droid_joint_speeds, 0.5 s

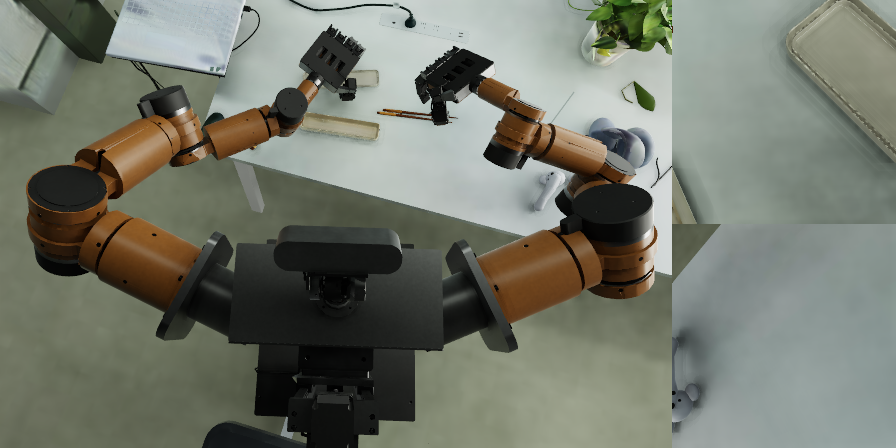R joints 135 -61 41 105 15 -63 -139, 470 -267 112, -40 -16 -91, -92 7 39, 88, tips -94 -66 156, -132 -158 151, -106 -177 149, -38 -91 42, -19 -109 34. L joints -146 -94 -36 41 58 -29 90, 623 3 29, 8 1 -100, 99 7 8, 84, tips -94 67 155, -126 153 153, -103 174 151, -37 90 42, -19 109 34. Camera -143 -5 1248, 24 1 -97, 3 -100 -1

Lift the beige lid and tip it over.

[0.00, 0.00, 0.00, 0.00, 0.00, 0.00, 0.00, 0.42, 0.000, 0.000, 0.000, 0.000, 0.000, 0.000, 0.000, 0.000, 0.000, 0.000, 0.000, 0.000, 0.000, 0.000, 0.000, 0.06, -0.02, -0.14, -0.01, 0.16, 0.06, -0.01, 0.45, 0.000, 0.000, 0.000, 0.000, 0.000, 0.000, 0.000, 0.000, 0.000, 0.000, 0.000, 0.000, 0.000, 0.000, 0.000]
